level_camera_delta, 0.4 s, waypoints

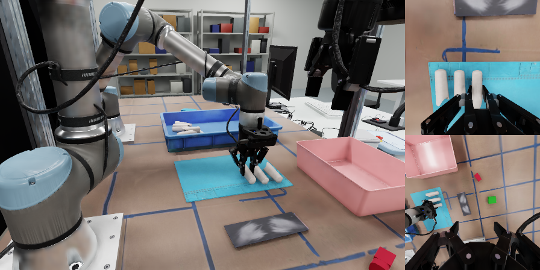R 204 98 384, -7 100 0, 1 0 -100, 87. L 155 415 693, 0 100 -1, -97 0 -25, 28. Camera 448, 0 37 93, 100 -1 0

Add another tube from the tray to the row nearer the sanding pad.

R500500500 L500507501501499500515
